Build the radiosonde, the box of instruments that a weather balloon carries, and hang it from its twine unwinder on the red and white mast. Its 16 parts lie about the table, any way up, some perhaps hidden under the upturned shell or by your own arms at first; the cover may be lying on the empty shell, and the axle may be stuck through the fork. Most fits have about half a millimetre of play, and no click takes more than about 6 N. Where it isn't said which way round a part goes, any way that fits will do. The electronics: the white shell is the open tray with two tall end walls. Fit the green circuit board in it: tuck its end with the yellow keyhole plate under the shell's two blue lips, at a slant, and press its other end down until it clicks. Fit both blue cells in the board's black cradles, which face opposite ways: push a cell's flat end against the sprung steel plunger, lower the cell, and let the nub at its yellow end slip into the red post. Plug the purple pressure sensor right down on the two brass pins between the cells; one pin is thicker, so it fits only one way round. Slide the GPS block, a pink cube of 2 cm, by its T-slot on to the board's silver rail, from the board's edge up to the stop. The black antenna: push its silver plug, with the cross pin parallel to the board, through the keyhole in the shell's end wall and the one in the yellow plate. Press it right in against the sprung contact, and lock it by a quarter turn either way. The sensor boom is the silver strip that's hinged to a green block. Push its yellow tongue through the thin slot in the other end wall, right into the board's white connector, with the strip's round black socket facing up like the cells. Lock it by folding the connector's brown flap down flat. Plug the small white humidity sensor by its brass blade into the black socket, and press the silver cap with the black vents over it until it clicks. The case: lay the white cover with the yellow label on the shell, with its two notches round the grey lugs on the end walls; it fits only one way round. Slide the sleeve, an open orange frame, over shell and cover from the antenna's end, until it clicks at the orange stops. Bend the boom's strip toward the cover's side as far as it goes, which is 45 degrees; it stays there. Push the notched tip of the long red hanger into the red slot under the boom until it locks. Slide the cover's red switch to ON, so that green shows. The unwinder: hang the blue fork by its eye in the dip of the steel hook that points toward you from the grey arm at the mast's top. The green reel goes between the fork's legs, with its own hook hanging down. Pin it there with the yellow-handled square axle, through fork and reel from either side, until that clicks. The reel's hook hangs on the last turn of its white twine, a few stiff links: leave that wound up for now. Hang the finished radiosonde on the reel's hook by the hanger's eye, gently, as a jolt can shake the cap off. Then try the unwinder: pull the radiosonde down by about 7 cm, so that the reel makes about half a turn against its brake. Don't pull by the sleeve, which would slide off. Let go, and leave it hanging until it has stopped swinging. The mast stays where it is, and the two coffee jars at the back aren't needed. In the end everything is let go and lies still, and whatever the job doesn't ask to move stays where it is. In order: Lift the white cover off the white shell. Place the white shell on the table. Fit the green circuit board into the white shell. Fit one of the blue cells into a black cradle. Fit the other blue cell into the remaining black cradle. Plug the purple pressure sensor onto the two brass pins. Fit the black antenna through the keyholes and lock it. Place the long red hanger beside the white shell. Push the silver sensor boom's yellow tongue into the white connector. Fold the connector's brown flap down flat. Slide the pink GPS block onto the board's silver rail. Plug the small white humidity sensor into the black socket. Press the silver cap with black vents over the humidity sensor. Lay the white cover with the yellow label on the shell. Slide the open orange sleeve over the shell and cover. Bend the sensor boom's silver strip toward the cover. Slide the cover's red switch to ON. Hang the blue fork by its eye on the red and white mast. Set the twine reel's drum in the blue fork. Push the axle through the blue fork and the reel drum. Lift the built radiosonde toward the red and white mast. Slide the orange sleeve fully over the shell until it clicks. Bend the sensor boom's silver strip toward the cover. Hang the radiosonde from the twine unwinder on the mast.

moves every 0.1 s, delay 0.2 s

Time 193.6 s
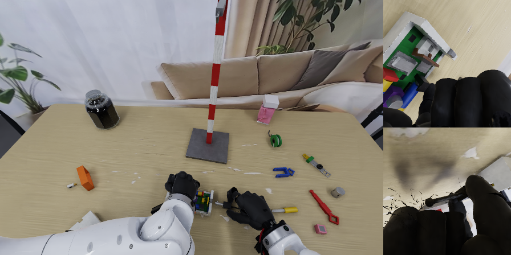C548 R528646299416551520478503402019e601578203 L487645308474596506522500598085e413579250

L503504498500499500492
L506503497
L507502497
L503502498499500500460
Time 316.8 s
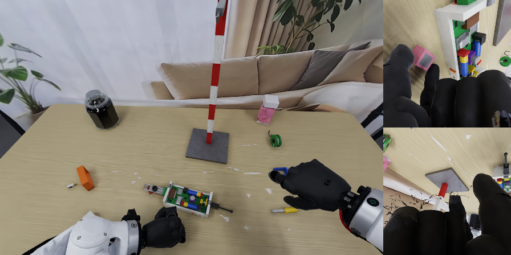C548 R556606295460591508524519405030e606564181 L481649287494592538598499517030e398584207

L501504499500500500474
L500502499499500500477
L500501499499500500486
L500501499500500500486
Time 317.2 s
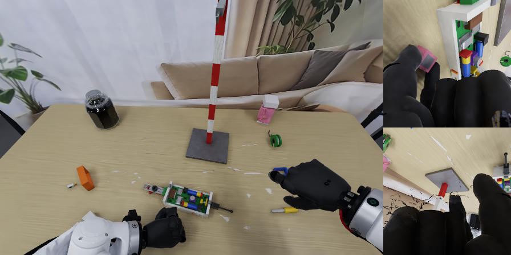C548 R556606295460591508524519405030e606564181 L482650287495592538598498517019e399584208

L500501499500500500486
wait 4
R500512500498505505540 L499488500
R500524499496510509540 L499475500
R493530498494511510536 L501464504501503500490
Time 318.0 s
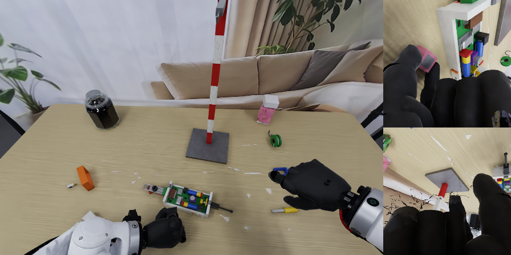C548 R556606295459591509523519405040e605564181 L482650287495592538599498517019e398584208

R485528498494510510519 L503462506500506500490
R486520499496507507509 L502470507501505500490
R481519499496507506500 L502478509502508500490
R474520499496508507500 L503484509500512500490
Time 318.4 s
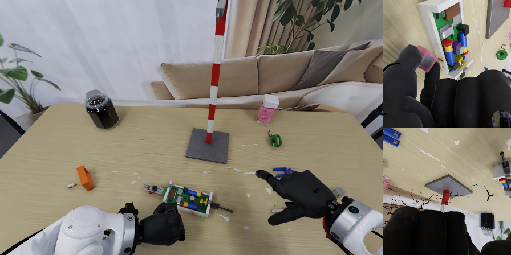C548 R552616295449585510507515401085e600570179 L482638287496593537599499512019e395582210

R472519498496507507500 L502486511500511500490
R471517498496506506500 L502494512501511501490
R469517499496506506500 L503500510501513501490
R469515499497505506500 L502501511500512501490
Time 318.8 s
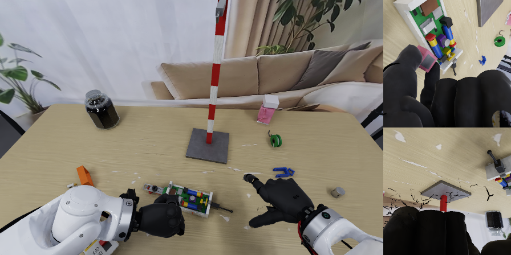C548 R543623294443581512495511401085e593576179 L484633290503593537600498497019e394580218

R468514499497505506500 L503508510500510501490
R468514499497505505500 L504514509501509500490
R470513498497504505500 L503516507500509500490
R481508499498502503500 L501510506500505500490
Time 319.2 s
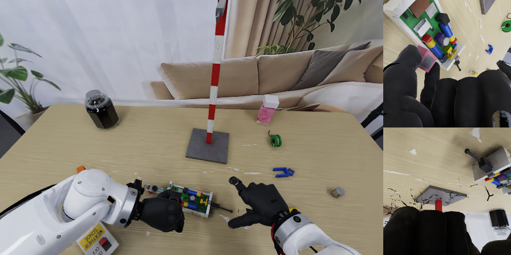C548 R532629294438577513486506401085e585582180 L485635293508593536598499481019e395579227

R485506500499502502500 L501507504
R485506500499502502500 L501507501
R483506499498502502500 L501508501
R487504500 L501506501
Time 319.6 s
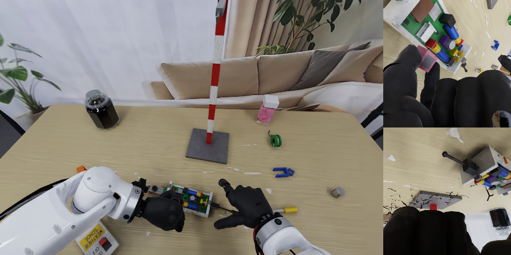C548 R524632294435575514482503402085e579586180 L485640294510593535597499476019e397580231

R489503500499501501500 L501504500
R492504500 L501503501
R492504500499501501500 L501504501
R492503500 L501504500
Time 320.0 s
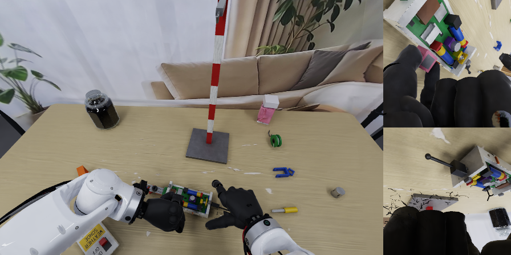C548 R519633294434574515480502402085e575588181 L485643294510593535597499476019e398580231

R492503500499501501500 L501503501
R494503500 L501502501
R497502500
hold
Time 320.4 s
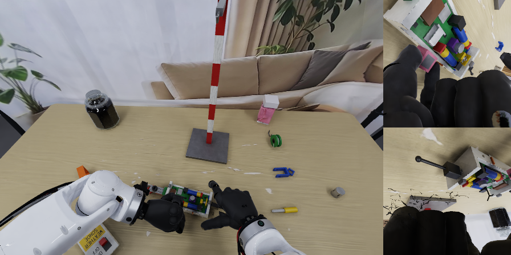C548 R516634294434573515479501402085e573589181 L485644294510593535597499476019e398581231

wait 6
R508508505498502493500
R515516511496504485500
R510520512496504487500
R503519509497503492500
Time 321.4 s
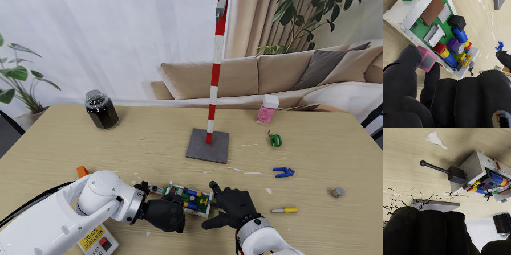C548 R519637295440579514476500403086e572590183 L485645295510593535597499475019e399581231

R501518506498502494500
R500511504499501496500
R498509502499500499488
R496509501500500500488
